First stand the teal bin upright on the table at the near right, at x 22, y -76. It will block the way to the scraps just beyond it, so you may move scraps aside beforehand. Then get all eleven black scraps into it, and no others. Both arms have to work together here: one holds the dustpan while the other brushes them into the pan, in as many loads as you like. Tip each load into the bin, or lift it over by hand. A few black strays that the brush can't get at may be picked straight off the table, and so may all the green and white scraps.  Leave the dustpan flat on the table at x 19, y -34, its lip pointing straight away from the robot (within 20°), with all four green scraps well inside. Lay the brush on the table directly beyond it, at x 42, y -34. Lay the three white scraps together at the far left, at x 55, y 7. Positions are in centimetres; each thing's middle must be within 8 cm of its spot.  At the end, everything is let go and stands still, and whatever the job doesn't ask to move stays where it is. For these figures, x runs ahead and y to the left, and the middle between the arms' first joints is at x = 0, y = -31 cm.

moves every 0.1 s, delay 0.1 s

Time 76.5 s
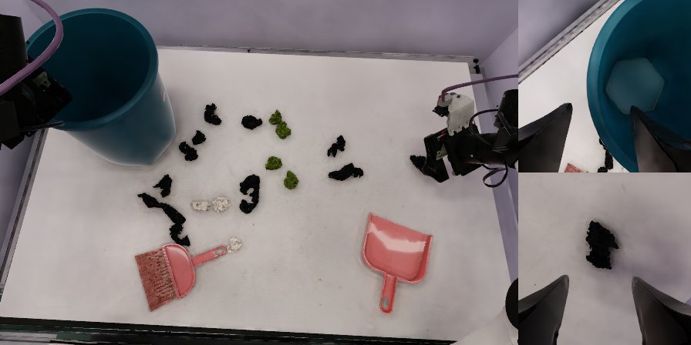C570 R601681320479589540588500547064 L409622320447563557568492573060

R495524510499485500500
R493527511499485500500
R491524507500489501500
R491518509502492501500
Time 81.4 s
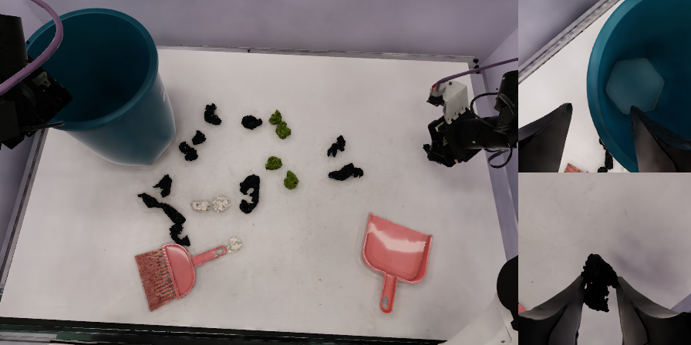C570 R597678325472589535580501560031 L409622320447563557568492573060

R451498501502505500500
R453487505506506499500
R458480507509508499500
R461477509510509499500
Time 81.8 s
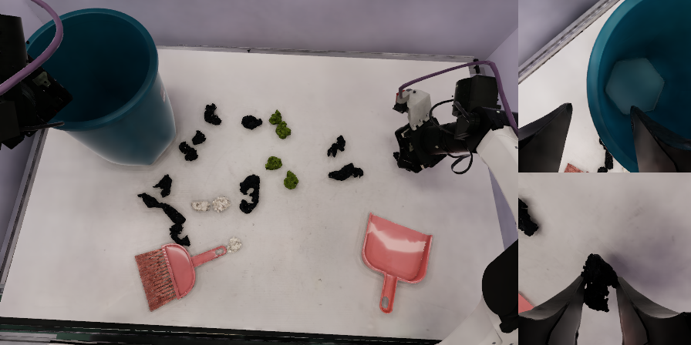C570 R581683323471590531580505559031 L409622320447563557568492573060

R461478509510510499500
R459482509509510500500
R458484507508510500500
R458484507508510500500
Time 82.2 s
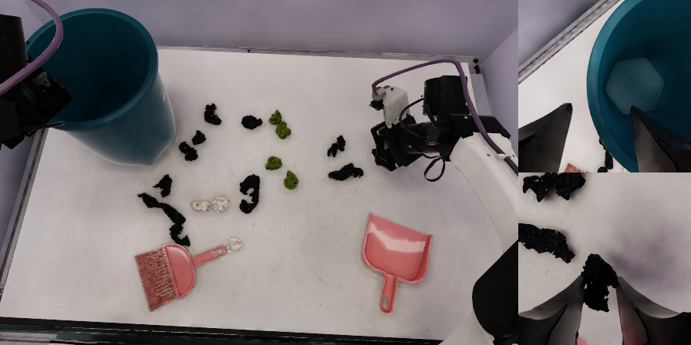C570 R567681324472589536583504555031 L409622320447563557568492573060

R459482508508510500500
R459481507509510500500
R459481508509510500500
R459481507509510501500
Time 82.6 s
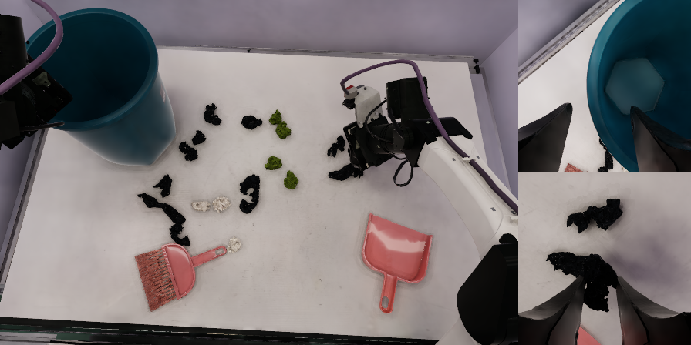C570 R553681325474589538586503552031 L409622320447563557568492573060

R459481508509510501500
R459481509509510501500
R458481510509510501500
R457481511510510502500
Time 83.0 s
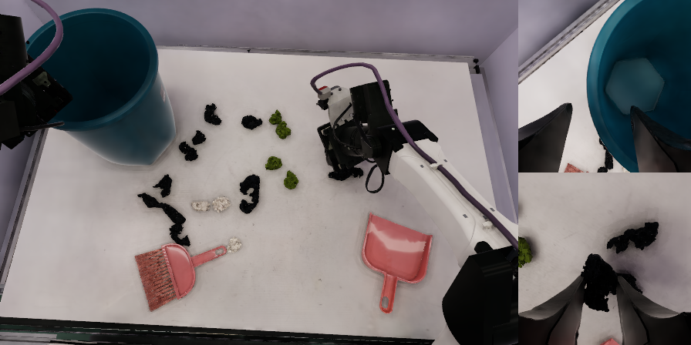C570 R540681323476588540588502548031 L409622320447563557568492573060

R455481514510510502500
R455483516510511502500
R455486516509511502500
R456490514508511502500
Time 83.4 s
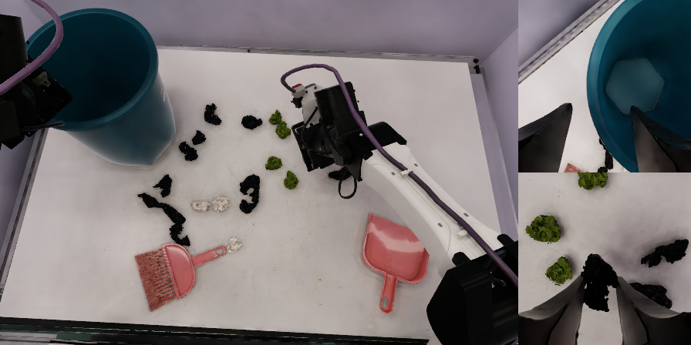C570 R526677324477586545590501544031 L409622320447563557568492573060

R457492513507511502500
R456492512507510501500
R456491512507510501500
R457491509506510501500
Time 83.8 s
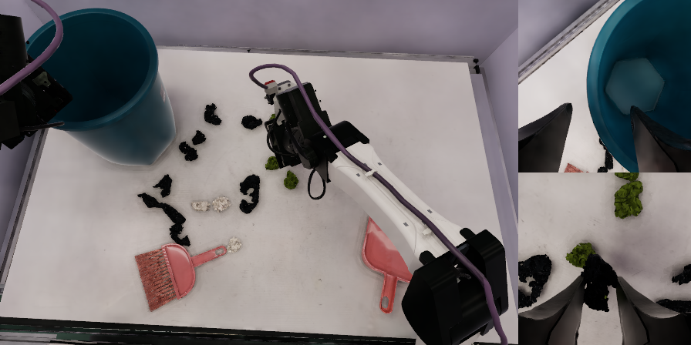C570 R512677326478584549592501540031 L409622320447563557568492573060

R458493506505511501500
R459493505505511500500
R460494505505511500500
R464498504505510500500
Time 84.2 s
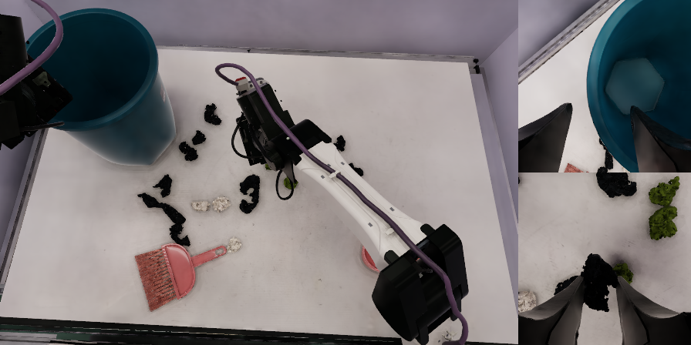C570 R497676327479583552594502535031 L409622320447563557568492573060

R468502504504510500500
R478511504504509499500
R484518506504508499500
R493523505504507499500
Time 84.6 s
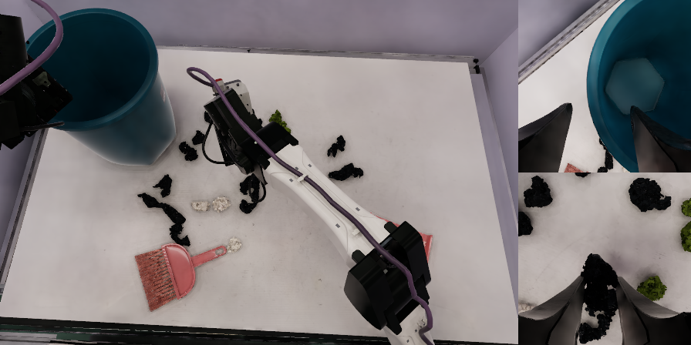C570 R488680326481583553595502531031 L409622320447563557568492573060

R495525508505506500500
R497522509506505500500
R496522509506504500500
R496515508505504500500
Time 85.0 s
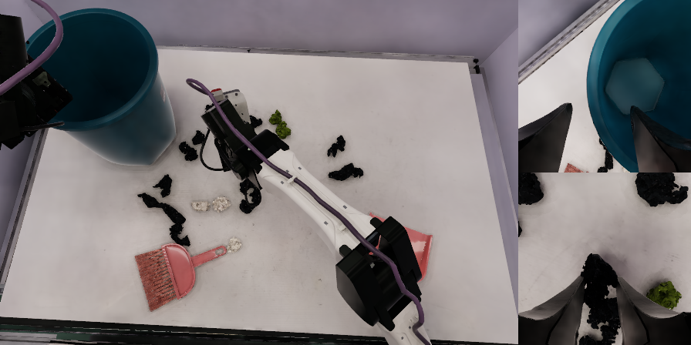C570 R488687326483583553596501530031 L409622320447563557568492573060

R496508508505504501500
R497502507505504501530
R497499507506503501530
R498500506505503500523
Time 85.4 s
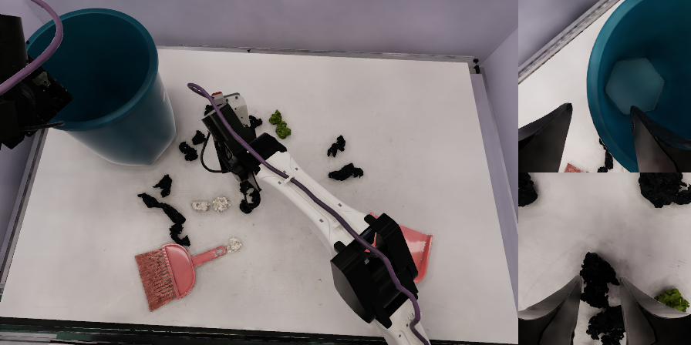C570 R487690327482583553596502529059 L409622320447563557568492573060

R498499506505503500500
R498497505504503500500
R498498503503502500500
hold
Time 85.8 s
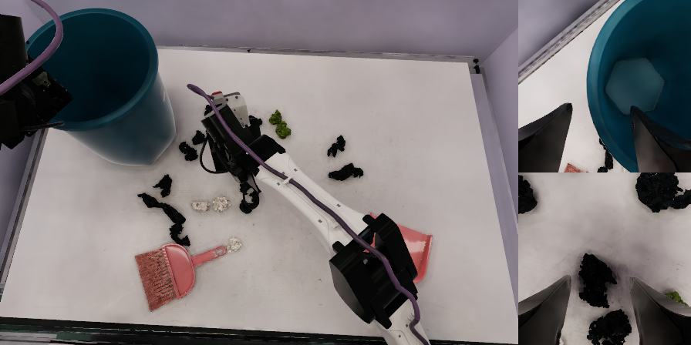C570 R487689328484581557596501527060 L409622320447563557568492573060

R501488498
R503475496
R503463493500500500505
R503450491500500500505
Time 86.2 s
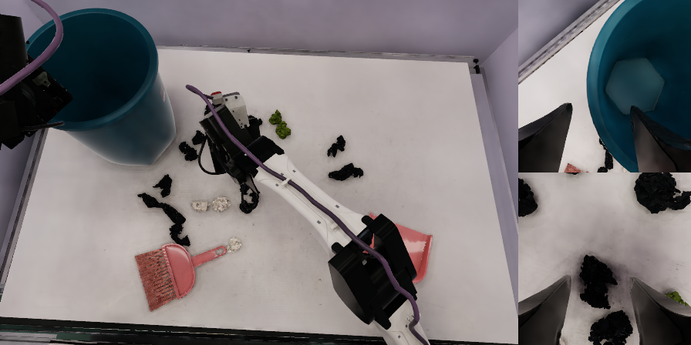C570 R488690328486581556597499526061 L409622320447563557568492573060

R501448494
R499449498503499503500
R499456499503499503500
R500463499502499503500
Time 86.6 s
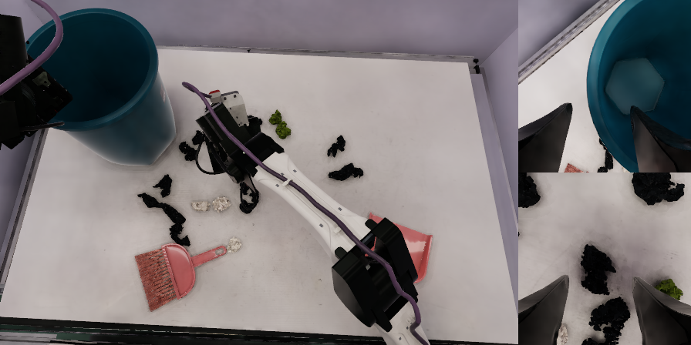C570 R488685326486582556597498526064 L409622320447563557568492573060

R500467500502499503500
R500468500502499503500
R499469501503500503500
R498474502503500503500
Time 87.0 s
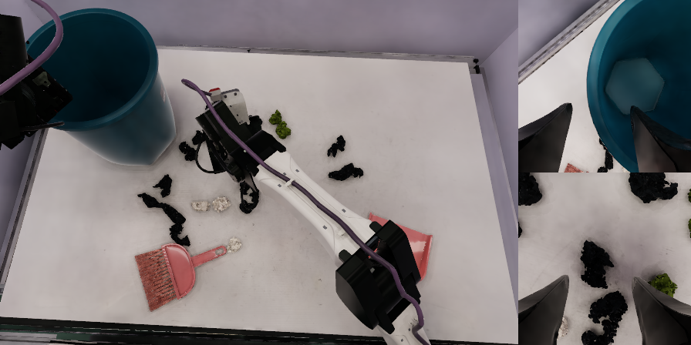C570 R488680326486582556597499526064 L409622320447563557568492573060

R498486501
hold
R502511498
R502513498498500498500
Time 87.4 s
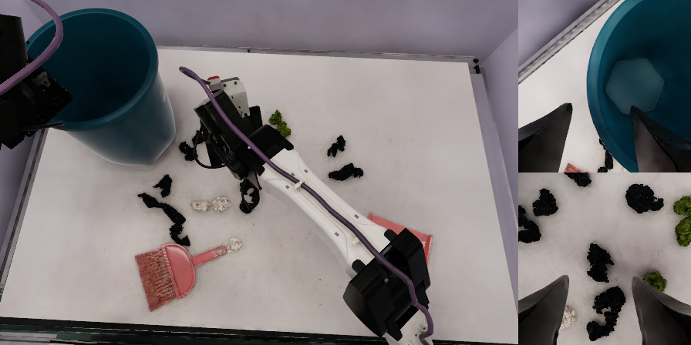C570 R487674327484579559597501526064 L409622320447563557568492573060

R501512499
R501512499
R501512499
R501512499
R501511499
R501511499
R501511499
R501510499
R501508499
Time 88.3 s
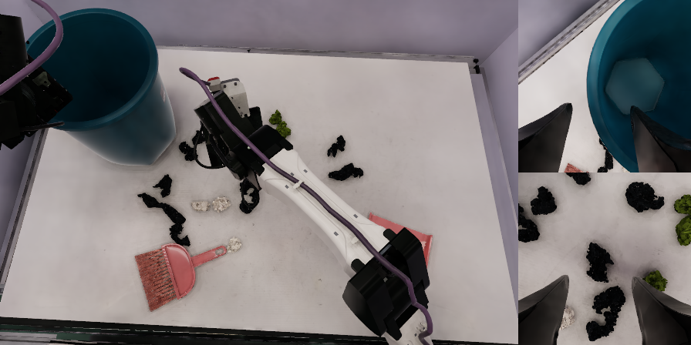C570 R487675326484580558597500526064 L409622320447563557568492573060

R500504500
R500500500
R499498501
R499498501
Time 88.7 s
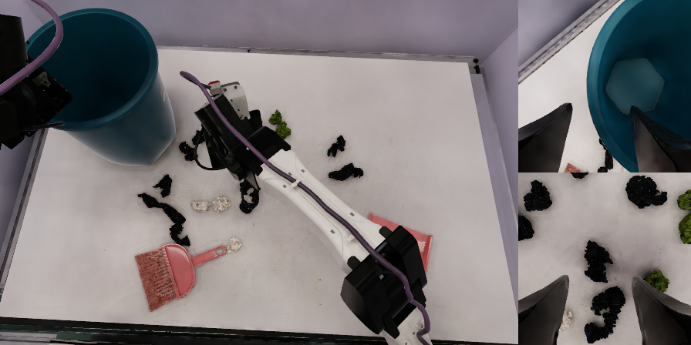C570 R488677326485581557597499526064 L409622320447563557568492573060

R499497501
R499497501
R499497501
R499497501
R499497501
R499497501
R499497501
R501496500
R508492498499501501500
R520485495498503501500
R534476490497505501500
R546461484497508502500
R559445481498511503500
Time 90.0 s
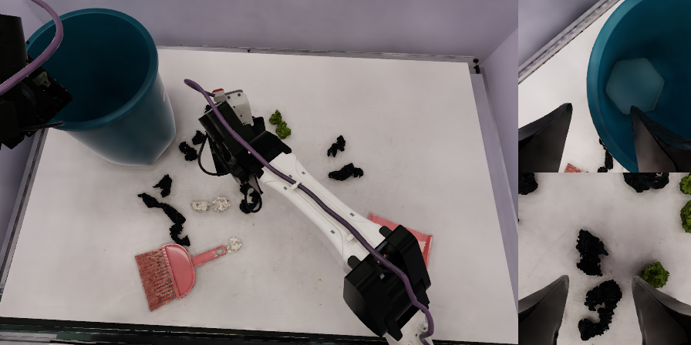C570 R493680321489584553597497525064 L409622320447563557568492573060

R569439475497513504500
R577444465496515504500
R582457453493516503500
R584469442491516502500
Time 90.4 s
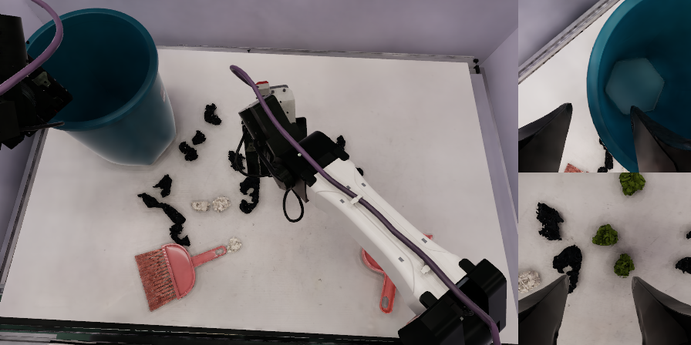C570 R515664313494584554599500511064 L409622320447563557568492573060

R583479433490516501500
R581487427489517501500
R578494422489517502500
R573502420489517502500
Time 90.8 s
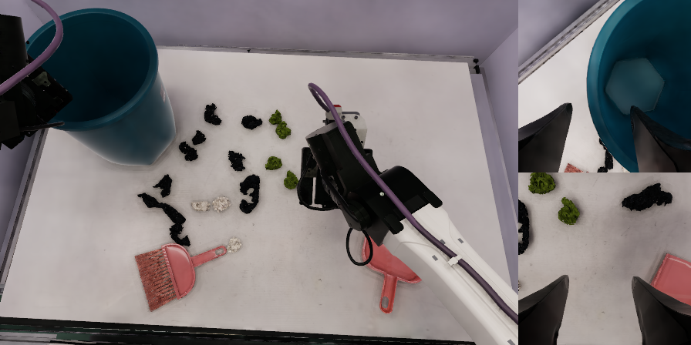C570 R539659293502587548600500494064 L409622320447563557568492573060

R566511419489517502500
R557518421489516502500
R549523426489515502500
R541526432489514501500
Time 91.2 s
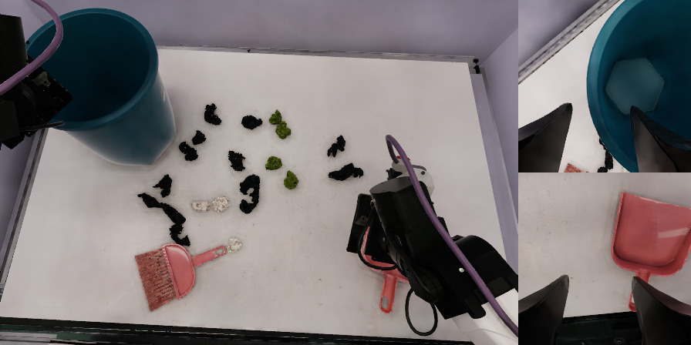C570 R557662269508590542598501479064 L409622320447563557568492573060

R534526440490513501500
R526524448490511501500
R520520458491509501500
R512514469492507501500
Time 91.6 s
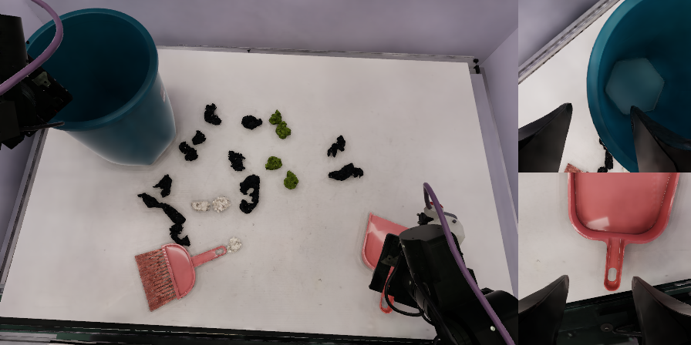C570 R566669255512592537595501468064 L409622320447563557568492573060

R507509479493504501500
R504506485494503501500
R503504488495502501500
R502504488495502501500
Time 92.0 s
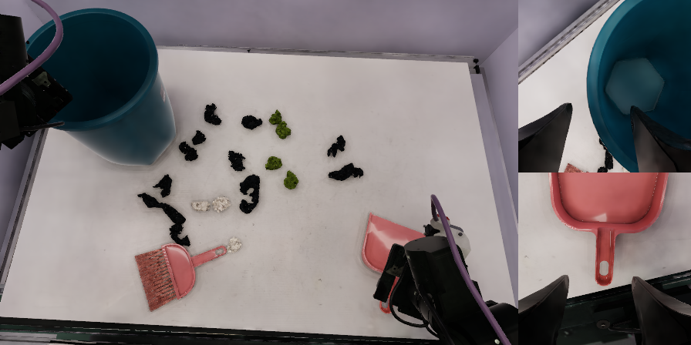C570 R567671252513593536594500466064 L409622320447563557568492573060

R502504489495502501500
R502504489495502501500
R502503490495502501500
R502502492497501501500
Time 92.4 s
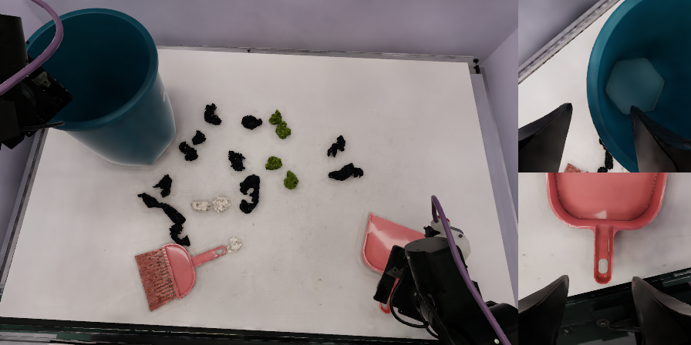C570 R567671251512594533594500465064 L409622320447563557568492573060

R501501495
R500500498
hold
hold
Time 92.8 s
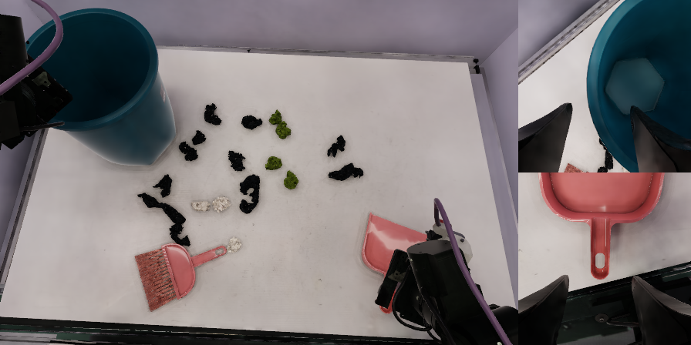C570 R567671249512594532593500464064 L409622320447563557568492573060

hold
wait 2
R501511505504500498486
R502522509509501496486
R503529512512501495489
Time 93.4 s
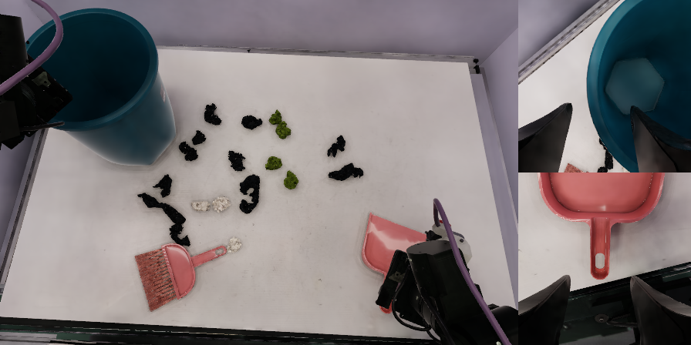C570 R568675248513594531593499464051 L409622320447563557568492573060

R503527517516501495500
R502520522518502497500
R501518523517502497500
R500514521514502498500
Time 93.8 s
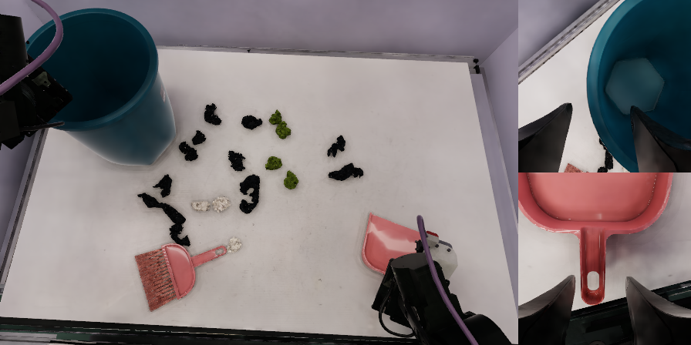C570 R569685248516591538593498464051 L409622320447563557568492573060

R499512519511501498500
R499506517509501499500
R499501514507501499500
R499498512506501499500
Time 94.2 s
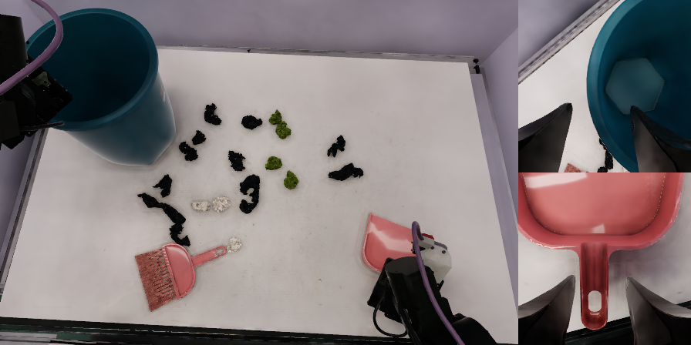C570 R569689251517589542593500463051 L409622320447563557568492573060

R500497510506501499500
R501497509505501498500
R501498508505500498460
R501498507504500498460
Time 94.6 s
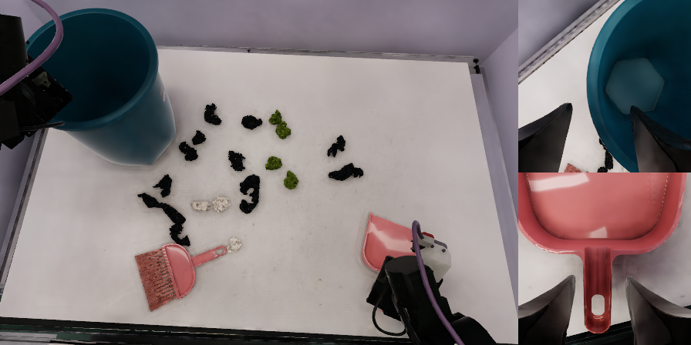C570 R569688252517588544593500463038 L409622320447563557568492573060

R501499504503500499462
R501499503502500499475
R501499502501500500475
R500499501501500500475
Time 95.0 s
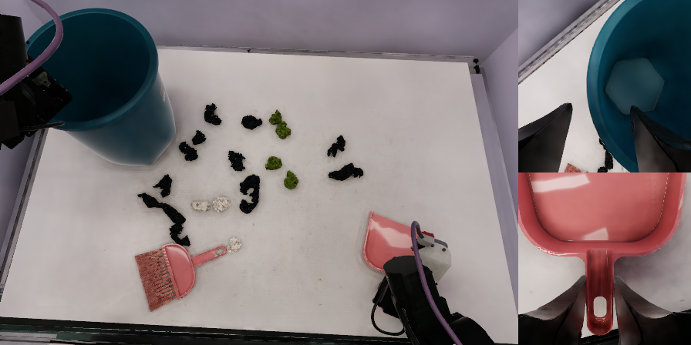C570 R569688253519587546593500463026 L409622320447563557568492573060

R500489501
R500479500
R500480500
R499482501
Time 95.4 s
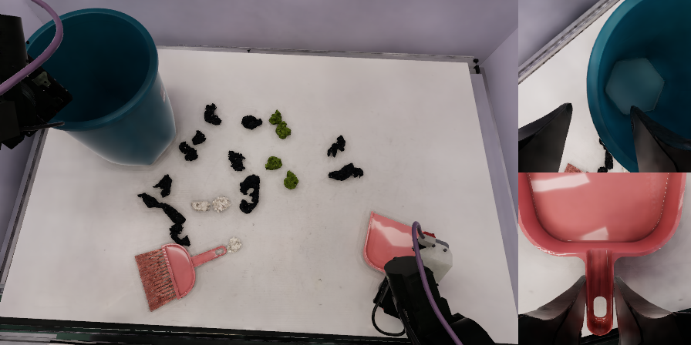C570 R569686253518587546593500463026 L409622320447563557568492573060

R500488500
R500492498
R500492500
R499491501
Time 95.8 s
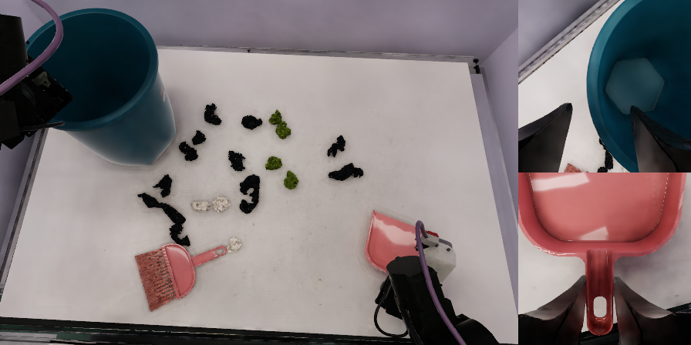C570 R569685253519587546593500462026 L409622320447563557568492573060

R499492502
R499495501
hold
hold
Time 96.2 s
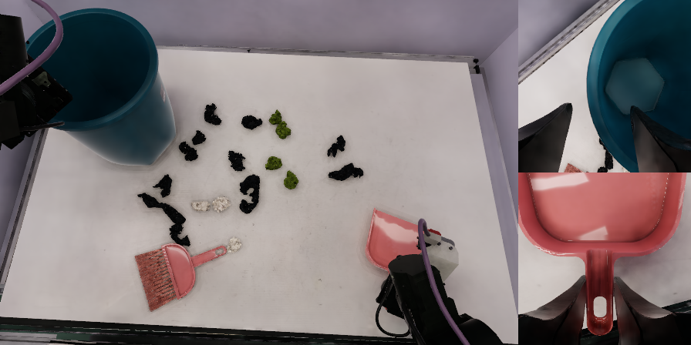C570 R569683253519587546593500462026 L409622320447563557568492573060

hold
hold
hold
R486500507500497500490 L499501496498500497500
R473501513500493500490 L498502492496501494500
